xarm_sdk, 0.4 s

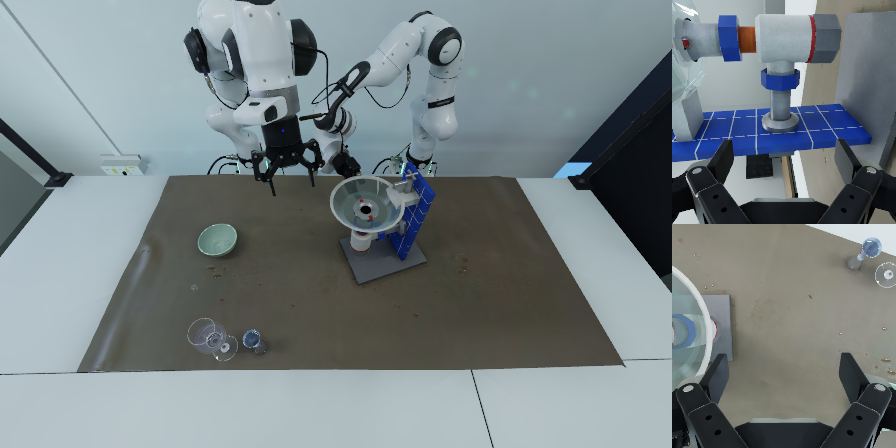R 614 -114 418, 33 11 -94, 31 -95 0, 87. L 390 82 174, 89 45 -13, -13 -4 -99, 87. Camera 1044 -33 878, -59 3 -81, 2 100 2
right.set_servo_cartesian([613.9, -114.3, 418.1, -179.8, -20.1, 18.0])
right.set_gripper_position(847)
left.set_servo_cartesian([390.2, 81.8, 173.9, -97.6, 1.2, -63.5])
left.set_gripper_position(849)

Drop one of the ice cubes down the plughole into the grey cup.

right.set_servo_cartesian([613.1, -115.1, 417.8, -180.1, -19.9, 20.1])
right.set_gripper_position(850)
left.set_servo_cartesian([390.2, 81.9, 173.9, -97.7, 1.3, -63.4])
left.set_gripper_position(846)
